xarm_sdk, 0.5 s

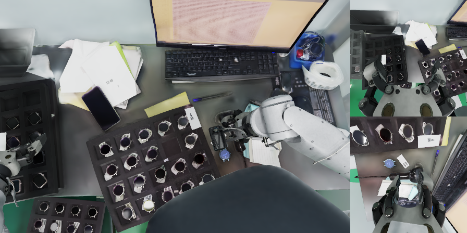R 340 -214 122, 22 28 -93, 97 -8 21, 46. L 463 346 323, 79 -22 -57, -26 -96 0, 121. Camera 188 28 1002, 27 -10 -96, -33 -94 0
right.set_servo_cartesian([340.3, -214.3, 122.3, 167.3, -16.7, 89.2])
right.set_gripper_position(325)
left.set_servo_cartesian([463.2, 345.6, 322.8, 179.9, -55.2, -15.2])
left.set_gripper_position(850)

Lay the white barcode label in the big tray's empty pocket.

right.set_servo_cartesian([341.7, -199.4, 96.6, 173.0, -6.2, 106.2])
right.set_gripper_position(270)
